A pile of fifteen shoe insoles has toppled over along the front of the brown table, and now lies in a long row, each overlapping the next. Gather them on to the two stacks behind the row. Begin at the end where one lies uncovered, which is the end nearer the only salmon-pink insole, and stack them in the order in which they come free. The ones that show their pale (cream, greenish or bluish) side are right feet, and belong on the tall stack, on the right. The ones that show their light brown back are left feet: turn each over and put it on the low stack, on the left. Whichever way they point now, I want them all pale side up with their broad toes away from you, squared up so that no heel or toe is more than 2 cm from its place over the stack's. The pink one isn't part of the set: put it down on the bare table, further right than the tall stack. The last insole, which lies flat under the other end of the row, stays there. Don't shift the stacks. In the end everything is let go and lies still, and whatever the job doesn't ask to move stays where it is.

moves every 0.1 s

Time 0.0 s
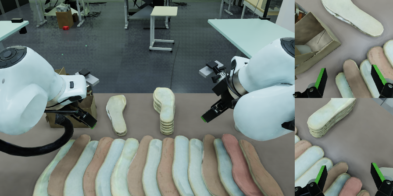C534 R554612393479583551575481563089e607506268 L447619390515587546585513449089e403506270

R507501492497504504500
R514503484493509507500
R528504467487516513500
R536505456483522517500
R544506450481525518485
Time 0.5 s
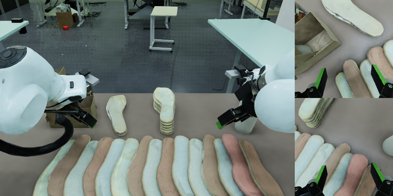C534 R567615379474588539592510538088e615508257 L447619390515587546585513449089e403506270

R545506452479527517485
R548506462479526514488
R549505469480524513500
R537504481486517508500
R524503488491510505500
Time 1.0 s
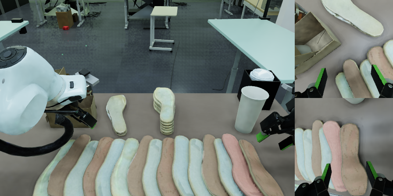C534 R590618363467592522593536490074e619513240 L447619390515587546585513449089e403506270

R508501496496505502500
R503500499
hold
hold
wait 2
R495513501 L502497500499500497500
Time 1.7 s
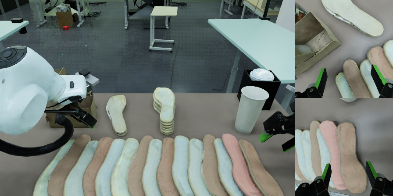C534 R591619362466592520592537487074e618513242 L447619390516587546585512449089e402506270

R490525503 L505494500497500495500
R484541507501500501500 L512485498493500487500
R482546510 L518477496489499481500
R487534509 L526466490483498471489
R492519507 L531460487479497465489
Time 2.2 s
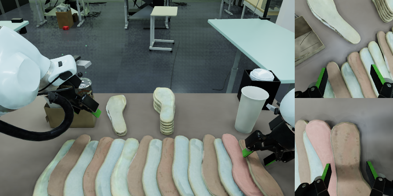C534 R584637365466592520592537487074e618507261 L456608387545584530585471455082e391507268

R497503504501500502460 L529465477480498465492
R500501500501500501460 L521477469482498469500
R501501500500500500460 L518487453481498468500
R500500500500500500460 L517487444480499463500
R500490500500500500460 L520491442482502462500
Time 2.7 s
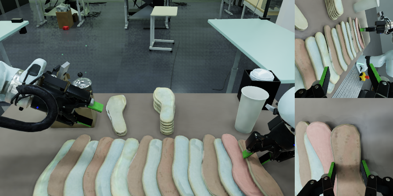C534 R583637366465591521592538487055e619507262 L468597365588546507546414480078e373511266

R500480499500500501460 L526492446484504464500
R483464497497505505460 L534494462486507470500
R467458495494511509490e496507466 L538496474489509474500
R452459496486521516490e494504480 L528499490494507484500
R450464497480530522490 L517501499498504492500
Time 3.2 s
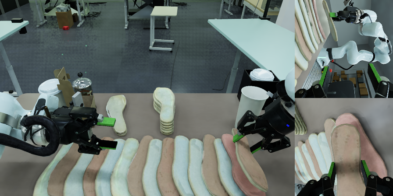C534 R568619364453587517576549458055e618509250 L483594349599503490502400496078e372512280

R452469498475532525490 L504497503499501497500
R452472497472532525490
R452478496469530525490
R450482498467529524490
R447490497464526523490
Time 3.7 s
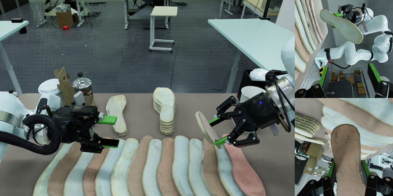C534 R542607361425566507514526404055e617508256 L484594349599501489500400497078e374512282

R446494498462524522490
R447495499460521521490
R448492499459519520490
R448489498456516519490
R448488498455513518490
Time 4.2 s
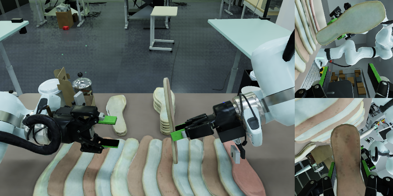C534 R514603358407536496482445418055e609506274 L484594349599501489500400497078e374512282

R448486499454510517490
R449485500454508516490
R452485499456503514490
R455485499458501513490
R468488501470500509490
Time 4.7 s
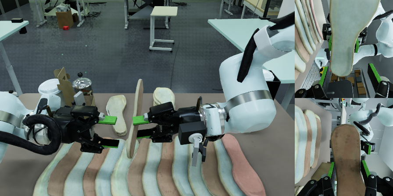C534 R489596357401505487497401488055e597508290 L484594349599501489500400497078e374512282

R480492500482499506490
R493494501491499502490
R499497502
hold
hold
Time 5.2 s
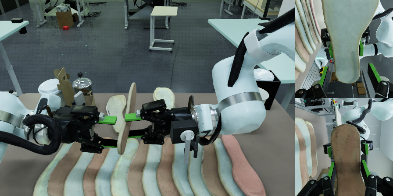C534 R486595357401500486500400501055e594509293 L484594349599501489500400497078e374512282

hold
hold
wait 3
L508500498
R500500500 L517501497
L515501498500500500460
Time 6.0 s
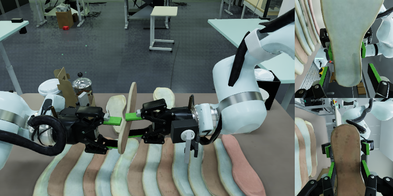C534 R486595357401500486500400500055e594509293 L488594348599501489500400497077e375512283

L506501501500500500460
L499498502500499499460
L499499499500500499460
R500500500500500500520 L500499499500500499460
R500500500500501500520 L499499499500500499460
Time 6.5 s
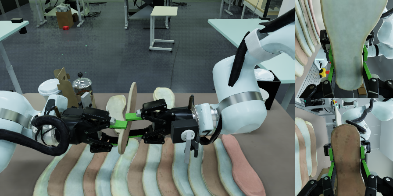C534 R486595357401500486500400500055e594509293 L489594349599501489500400497055e377511284

R512500501501501500522 L493502506500500501460
R523501502501501500515 L486506513500499503490
R545507503515501497506 L487512523500496518490
R557513503528501493500 L492516527500494530490
R556514501540501488500 L496511528499491536490
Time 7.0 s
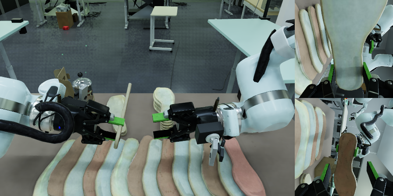C534 R505598359401511490493405470076e602507287 L484600359595531496531405499055e378510278

R546511500549499485500 L495513521497491536490
R539512500551495482500 L495514518497491533490
R540513500550492482500 L495510518496491530490
R541514501548488481500 L494512517496492528490
R541514500547486479500 L494510517496493528490
